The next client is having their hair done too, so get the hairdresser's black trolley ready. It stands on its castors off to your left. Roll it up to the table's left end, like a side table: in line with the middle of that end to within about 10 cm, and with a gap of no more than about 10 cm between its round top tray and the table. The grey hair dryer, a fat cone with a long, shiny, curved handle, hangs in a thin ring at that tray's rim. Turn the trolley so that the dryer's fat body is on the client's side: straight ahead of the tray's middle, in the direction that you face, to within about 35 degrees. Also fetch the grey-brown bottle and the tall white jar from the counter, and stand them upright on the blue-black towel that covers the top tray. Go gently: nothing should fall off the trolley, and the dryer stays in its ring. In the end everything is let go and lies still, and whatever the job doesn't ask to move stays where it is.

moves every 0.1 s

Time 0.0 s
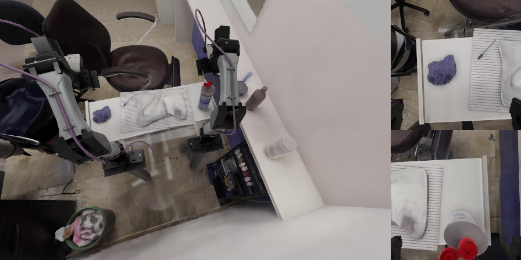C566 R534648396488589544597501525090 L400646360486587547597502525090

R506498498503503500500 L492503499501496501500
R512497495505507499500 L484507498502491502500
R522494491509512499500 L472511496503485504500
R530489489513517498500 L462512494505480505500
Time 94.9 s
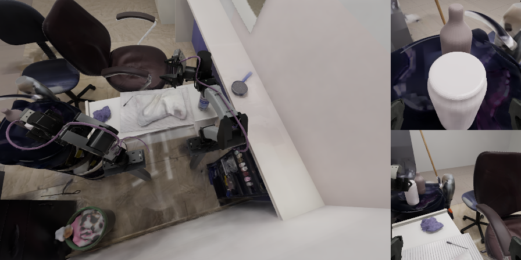C566 R480637383401507515515501599088 L338681327413538532534500594089

L529462490498501494500
L526460492497501494500
L521468494497501493500
L519479494497501493500
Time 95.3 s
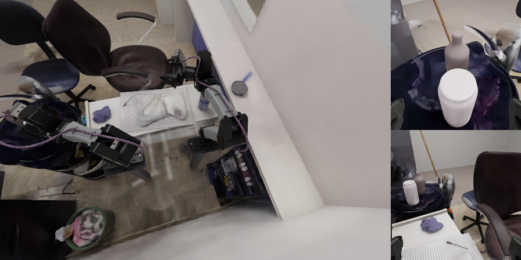C566 R480637383401507515515501599088 L345665325413537532534500594089

L514496496497501492500
L509503498497501493500
L505503500498501496500
L503498500
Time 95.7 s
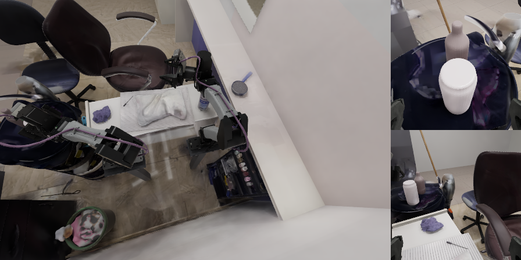C566 R480637383401507515515501599088 L347666324415543531534500594089

L501495501
L501494501
L500493501
L500493501
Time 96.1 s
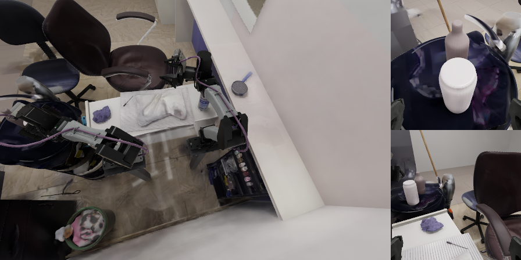C566 R480637383401507515515501599088 L347666324415544531534500594089

L501495501
L501498501
hold
hold
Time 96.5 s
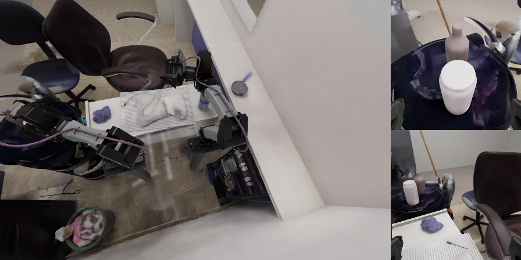C566 R480637383401507515515501599088 L347665324415543531534500594089

hold
hold
hold
hold
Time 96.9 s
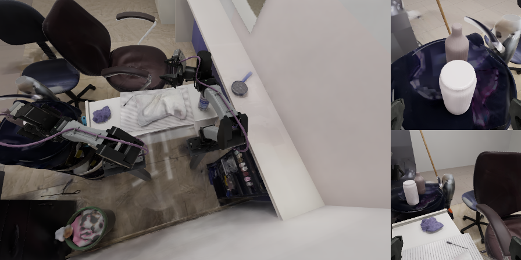C566 R480637383401507515515501599088 L347665324415543531534500594089

hold
hold
hold
hold
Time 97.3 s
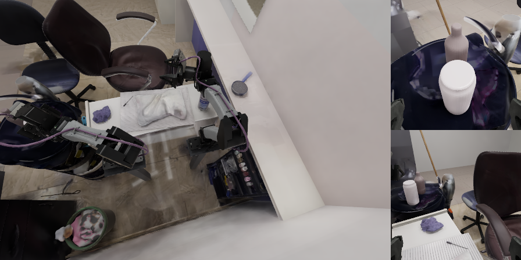C566 R480637383401507515515501599088 L347665324415543531534500594089

hold
hold
hold
hold
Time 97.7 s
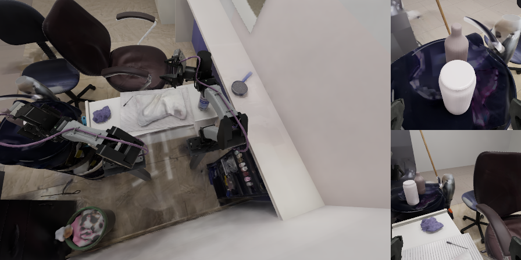C566 R480637383401507515515501599088 L347665324415543531534500594089

done
